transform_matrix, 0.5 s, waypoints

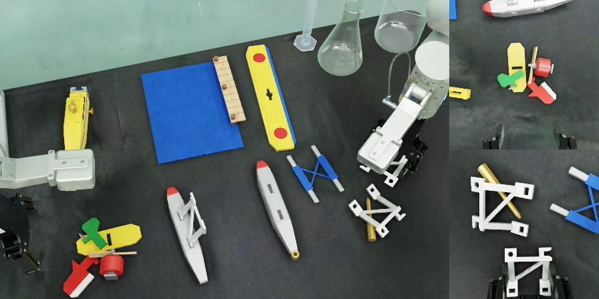R 501 -314 16, -8 12 -99, 78 62 1, 55. L 453 250 96, 1 -21 -98, -100 -2 0, 71. Camera 98 64 821, 51 -12 -85, -23 -97 0
right matrix: -0.616 0.783 -0.083 0.501 0.774 0.622 0.116 -0.314 0.142 0.007 -0.990 0.016; gripper: 0.055
left matrix: 0.020 -1.000 0.007 0.453 -0.977 -0.021 -0.210 0.250 0.210 -0.002 -0.978 0.096; gripper: 0.071

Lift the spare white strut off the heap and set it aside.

right matrix: -0.620 0.780 -0.085 0.501 0.772 0.626 0.115 -0.314 0.143 0.005 -0.990 0.015; gripper: 0.066
left matrix: 0.016 -1.000 0.012 0.453 -0.978 -0.019 -0.208 0.251 0.208 -0.009 -0.978 0.096
